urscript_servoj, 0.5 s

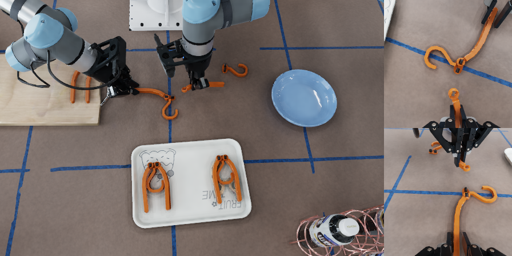R joints 27 -68 85 -28 115 -7, 357 -109 20, 0 57 -82, 100 0 0, 23. L joints -24 -131 -93 -89 -105 -2, 367 69 47, 0 1 -100, -95 -32 -1, 12. Camera 857 -12 814, -41 8 -91, 7 100 6
servoj([0.4699, -1.1919, 1.4775, -0.4851, 2.0045, -0.1249]) # right
rq_move(187) # right
servoj([-0.4147, -2.2862, -1.6297, -1.5575, -1.8372, -0.0401]) # left
rq_move(220) # left

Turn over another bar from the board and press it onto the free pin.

rq_move(186) # right
servoj([-0.4117, -2.2446, -1.5980, -1.6319, -1.8353, -0.0421]) # left
rq_move(254) # left
